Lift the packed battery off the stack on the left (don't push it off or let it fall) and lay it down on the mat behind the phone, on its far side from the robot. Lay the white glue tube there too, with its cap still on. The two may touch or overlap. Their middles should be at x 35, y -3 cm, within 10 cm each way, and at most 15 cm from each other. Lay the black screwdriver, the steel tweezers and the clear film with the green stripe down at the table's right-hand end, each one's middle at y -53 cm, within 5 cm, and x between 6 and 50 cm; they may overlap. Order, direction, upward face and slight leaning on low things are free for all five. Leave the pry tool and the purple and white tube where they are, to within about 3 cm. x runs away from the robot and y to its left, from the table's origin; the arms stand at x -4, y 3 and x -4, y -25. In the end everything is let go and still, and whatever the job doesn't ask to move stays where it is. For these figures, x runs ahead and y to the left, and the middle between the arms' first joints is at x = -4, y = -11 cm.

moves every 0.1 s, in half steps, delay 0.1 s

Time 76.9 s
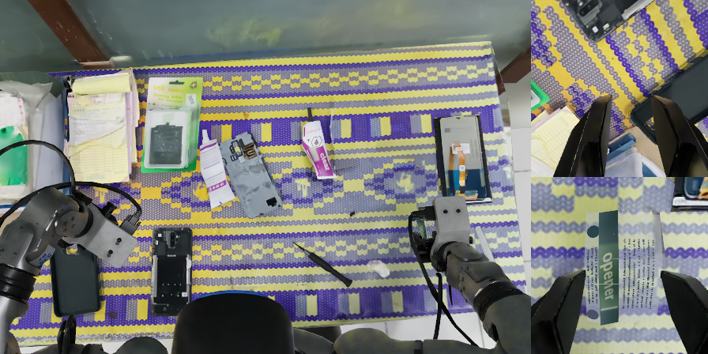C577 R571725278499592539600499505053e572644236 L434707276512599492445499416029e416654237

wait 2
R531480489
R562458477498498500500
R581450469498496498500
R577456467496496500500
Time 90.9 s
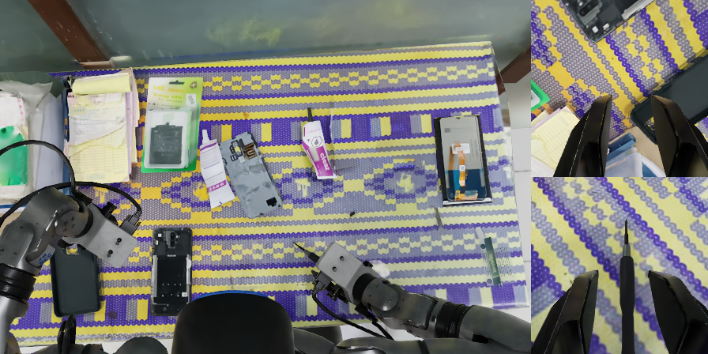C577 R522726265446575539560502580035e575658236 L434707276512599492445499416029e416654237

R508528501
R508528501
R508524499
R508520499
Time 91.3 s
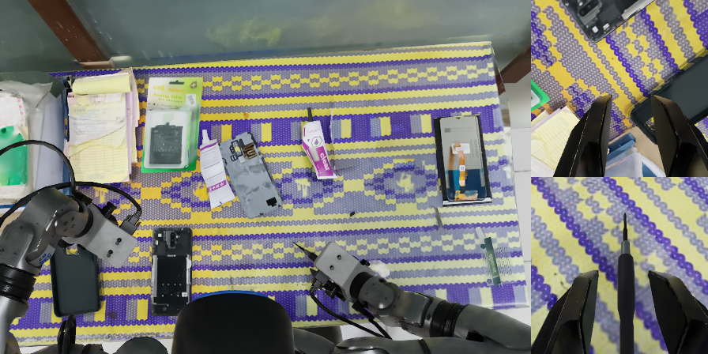C577 R522730266446575539560501580035e575662236 L434707276512599492445499416029e416654237

R506516499
R504512496496500498494
R504508496496500498494
R504506496498500498487
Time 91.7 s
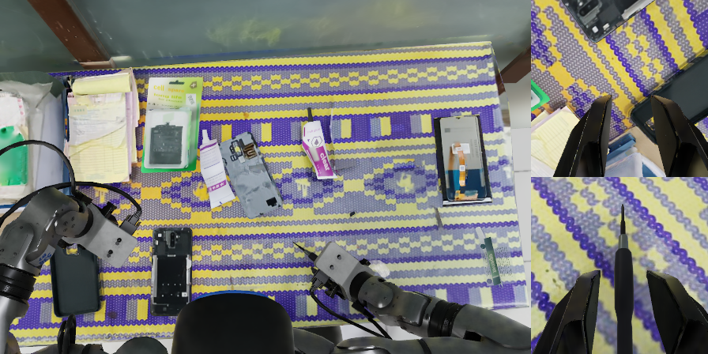C577 R523732266447575539560501580033e575664236 L434707276512599492445499416029e416654237

R504504498498500498487
R502504498498500498487
R502504498498500500489
R502502498500500500491
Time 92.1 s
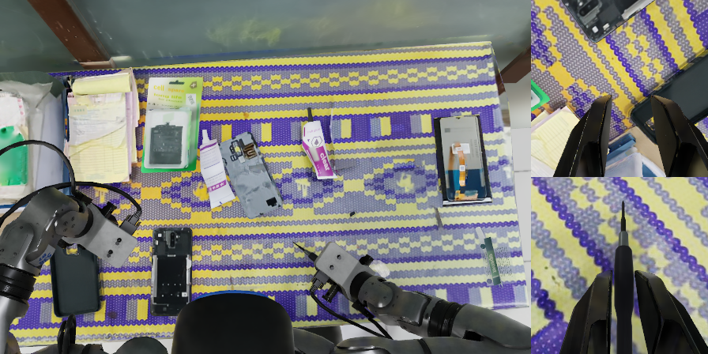C577 R523732266447576539560500580015e575664236 L434707276512599492445499416029e416654237

R502502500500500500492
R502502498498500500495
R502502498498500500495
R500492498500500500504
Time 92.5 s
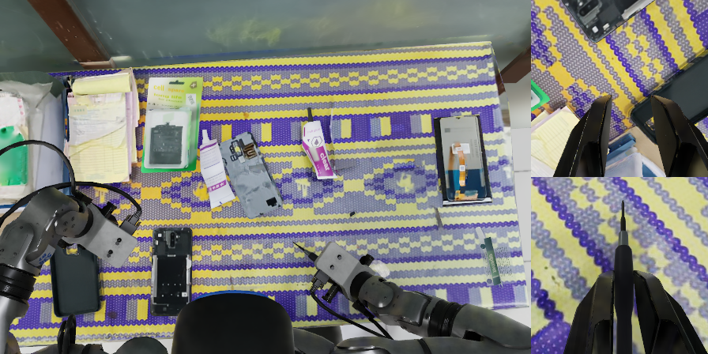C577 R523732266447576539560501580013e575664236 L434707276512599492445499416029e416654237

R500480498
R498462500
R494446501
R492458505
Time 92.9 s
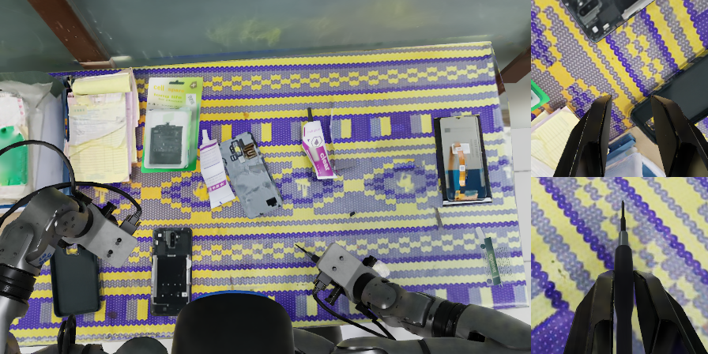C577 R524729265448577537559501581013e575660236 L434707276512599492445499416029e416654237

R489476507
R489490507
R493492505
R493492505
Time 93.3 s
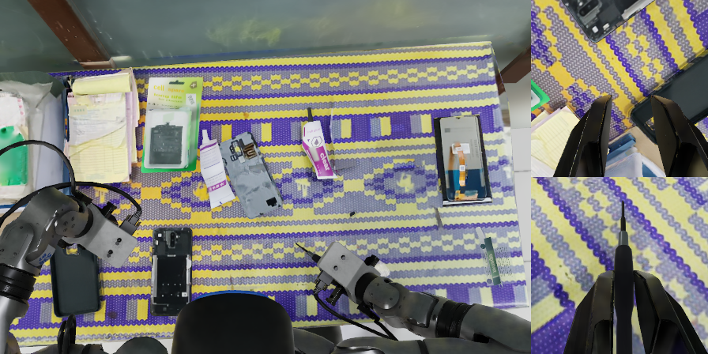C577 R524726265448577537559501581013e575656236 L434707276512599492445499416029e416654237

R493492505
R496496504
R498498502
hold
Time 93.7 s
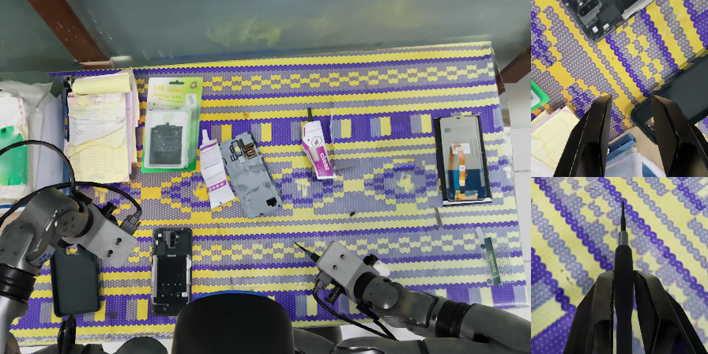C577 R523725266447576538559501580013e575656236 L434707276512599492445499416029e416654237

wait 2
R509500507500504500500
R521500512500506500500
R533500515498508498500
R535502515498510498500
R533502515498510500500
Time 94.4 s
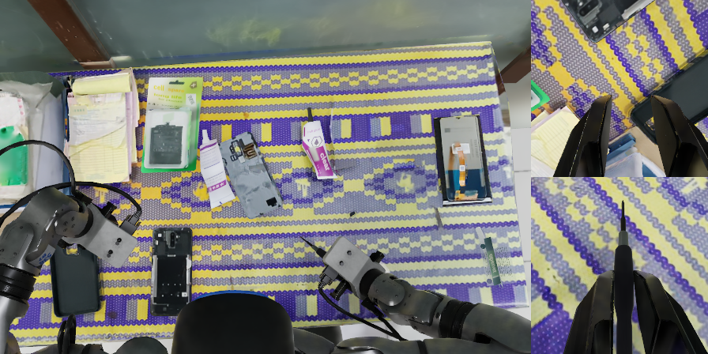C577 R527725268449576540562500578013e575654236 L434707276512599492445499416029e416654237

R533504515500510500500
R535504515500510500500
R527504510500506498500
R529504509498506498500
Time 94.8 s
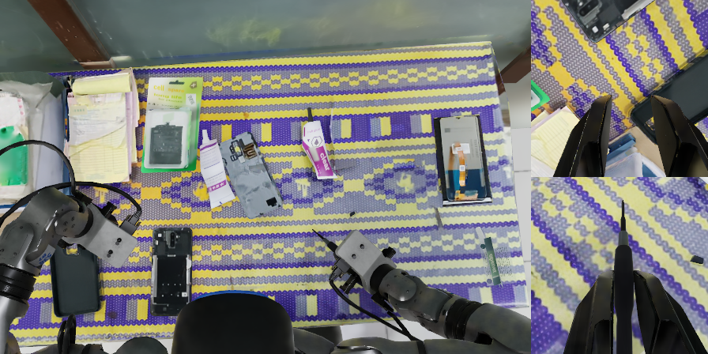C577 R531725270450575543566500575013e574653236 L434707276512599492445499416029e416654237

R531504509498508498500
R537504511498510498500
R537504511498510500500
R541504510498510498500
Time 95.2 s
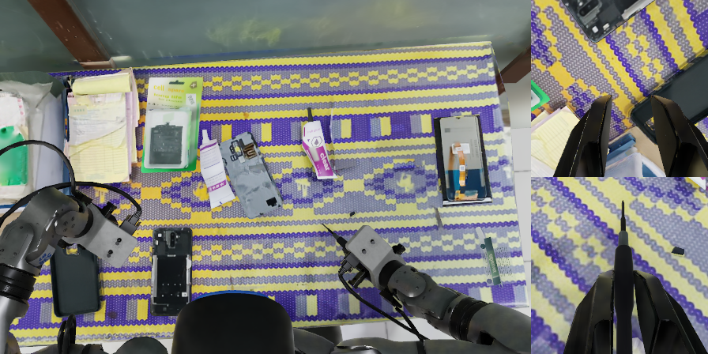C577 R535725272452575545569500573013e574651236 L434707276512599492445499416029e416654237

R541504510498510498500
R541504510498510498500
R532504507498508498500
R532506505498508498500
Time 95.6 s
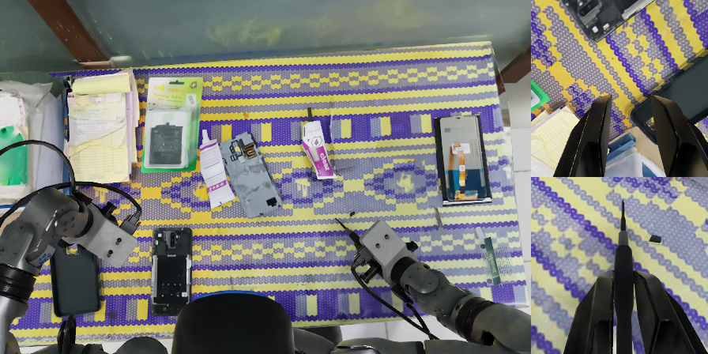C577 R541725275454575548573500569013e574650236 L434707276512599492445499416029e416654237

R536506505498508498500
R542506506498510498500
R544504506498510498500
R545504508498510496500
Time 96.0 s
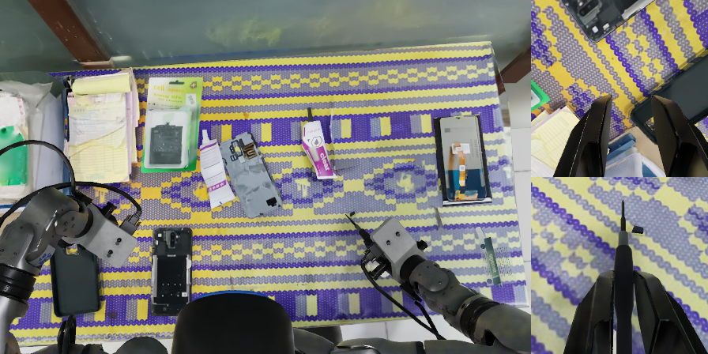C577 R545725276456575549575501566013e574650236 L434707276512599492445499416029e416654237

R545504508498510496500
R546504506498512498500
R536504503498510498500
R536502501498508496500
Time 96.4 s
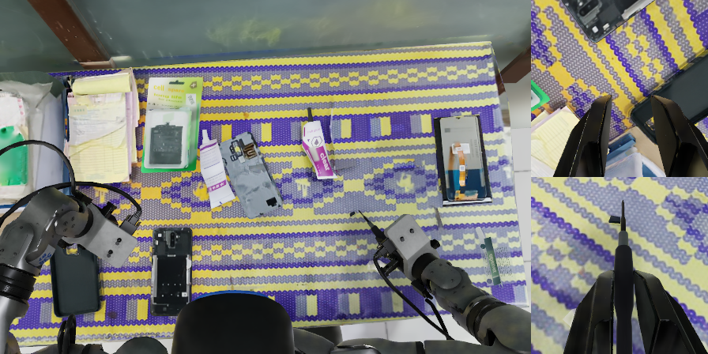C577 R551725277459575551579501562013e574650236 L434707276512599492445499416029e416654237

R540502502498508496500
R546504502498510496500
R548504502498510498500
R546504500498510498500
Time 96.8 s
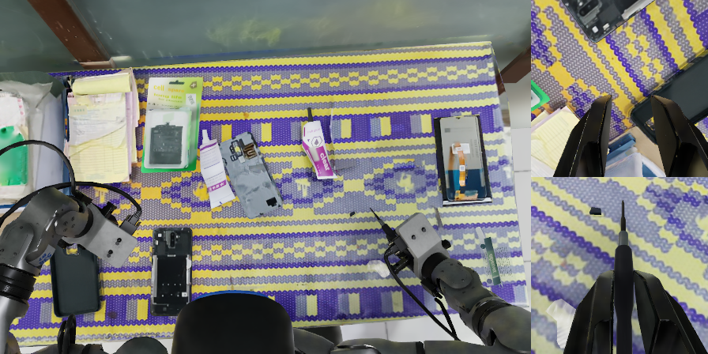C577 R556726278461575553581501558013e574650236 L434707276512599492445499416029e416654237

R546504500498512498500
R546504500498512496500
R536504499498508496500
R536504497498508496500
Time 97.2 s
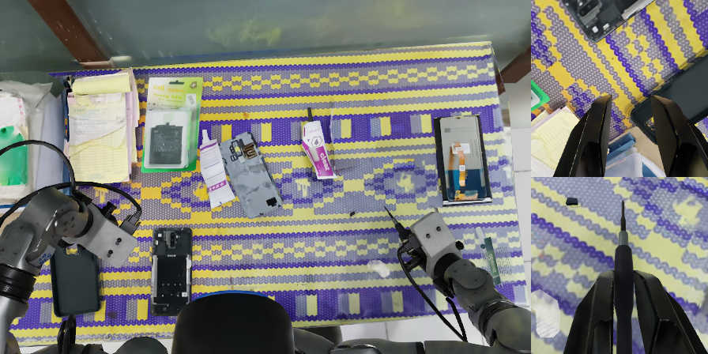C577 R561726278464576555584501554013e574650236 L434707276512599492445499416029e416654237

R541504496498510498500
R547504494498512498500
R549502494500510496500
R549502494500510496500
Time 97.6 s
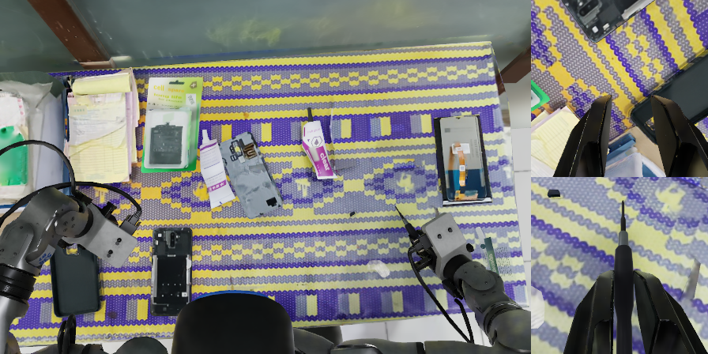C577 R565726278466576556586502551013e574651235 L434707276512599492445499416029e416654237

R549502494498510496500
R549502492498512496500
R539502493498508496500
R539502491498508496500
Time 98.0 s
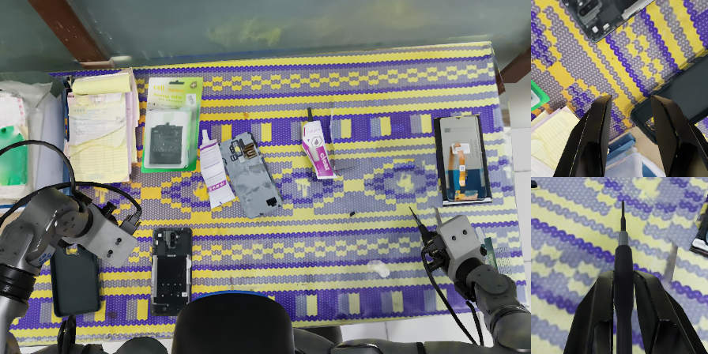C577 R571726277468576557589502546013e574652235 L434707276512599492445499416029e416654237

R541502488498510496500
R547502486498512496500
R547502486498510496500
R549500486498510496500
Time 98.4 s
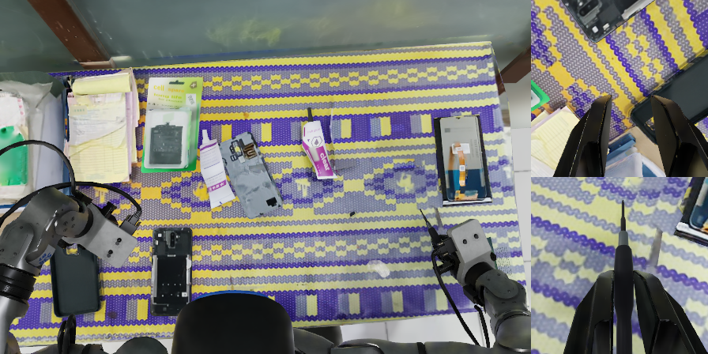C577 R576727276471576559591502542013e574653234 L434707276512599492445499416029e416654237

R550500484498510496500
R550500484499512494500
R539500487499508494500
R537500485499508494500
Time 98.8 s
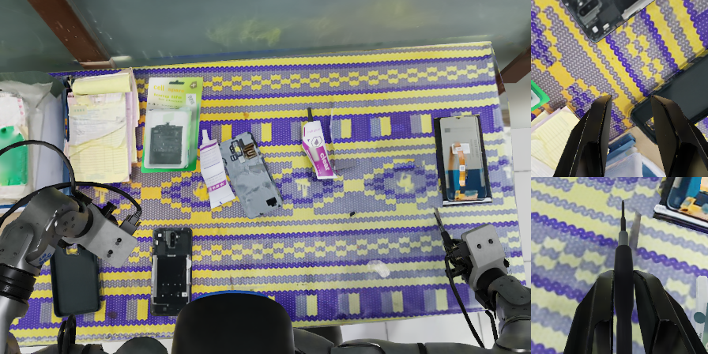C577 R582727274474576560593502537013e575654234 L434707276512599492445499416029e416654237

R540500481498508496500
R544500478498510496500
R542500480499510494500
R540500481499510494500
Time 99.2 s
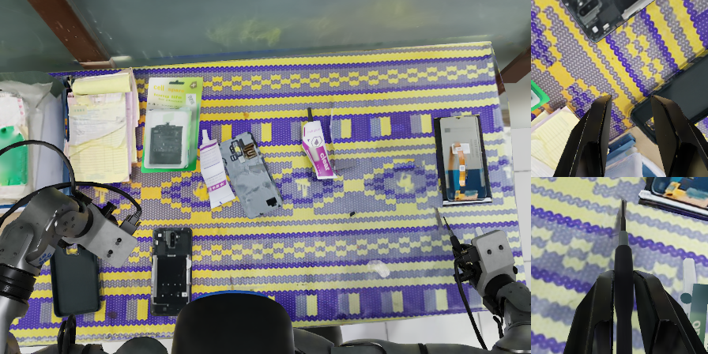C577 R585727272476575561594503533013e575655233 L434707276512599492445499416029e416654237

R536500483499508494500
R536500483498506496500
R534498483499506494500e501506484
R533498485497506494500e501504484
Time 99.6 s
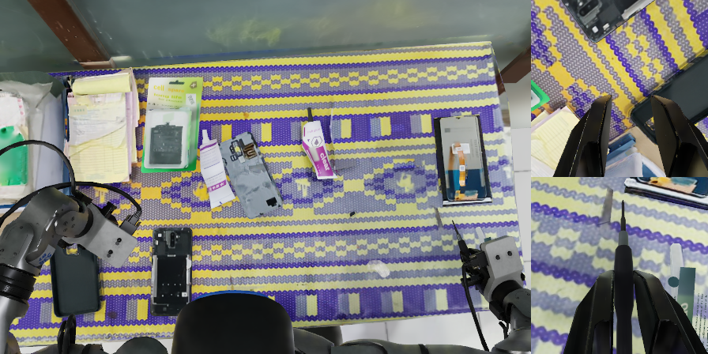C577 R589728270478575562595503530013e575657232 L434707276512599492445499416029e416654237

R529494495499504494500
R524492504
R523496494
R521502492498504496500
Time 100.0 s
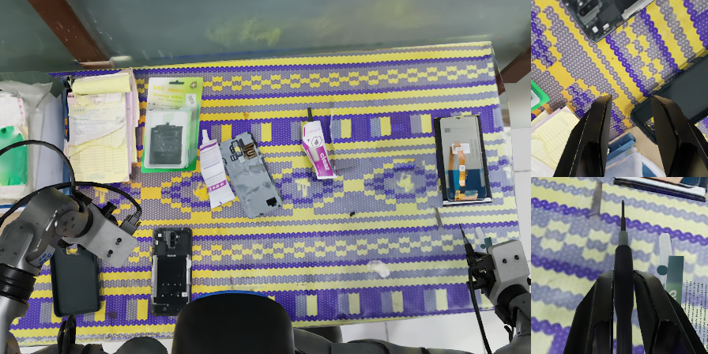C577 R591728269480575563596502528013e575657230 L434707276512599492445499416029e416654237

R519504494499504494500
R517506493499504494500
R517508493497502494500
R517510493497500494500
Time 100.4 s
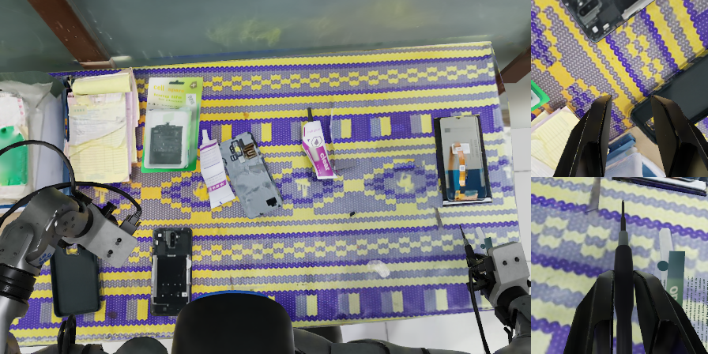C577 R591729268480575563596503527013e575659229 L434707276512599492445499416029e416654237

R517510493497500494500
R517510491497502494500
R517508491496502496500
R517508491497502494500e499510486
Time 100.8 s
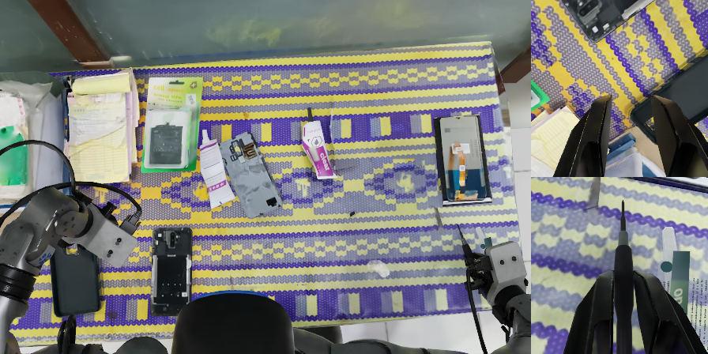C577 R591731269480575563596503527013e576661229 L434707276512599492445499416029e416654237

R517508489497500494500e499510486
R516502499499500494500
R518498500499500494516
R516498497499502494516
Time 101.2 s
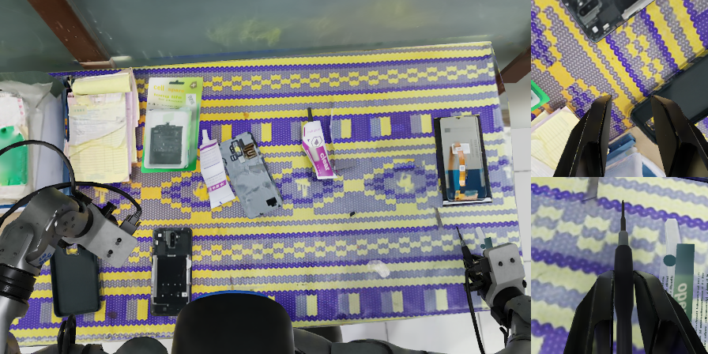C577 R591732268480575563596503527013e576662227 L434707276512599492445499416029e416654237

R517498493497502494510
R515500493
R513498493
R512498495
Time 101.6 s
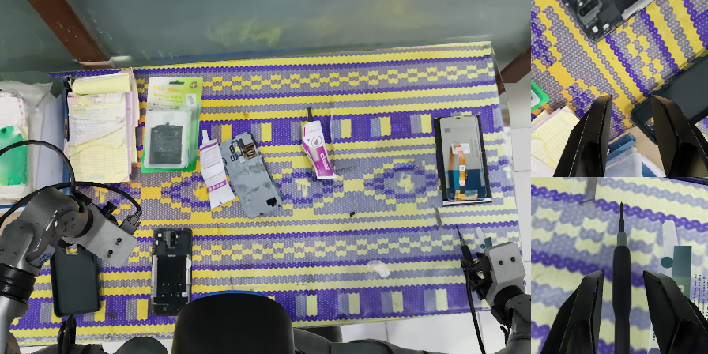C577 R592732268480575563596502527028e576662227 L434707276512599492445499416029e416654237

R508498497
R506500499
hold
hold
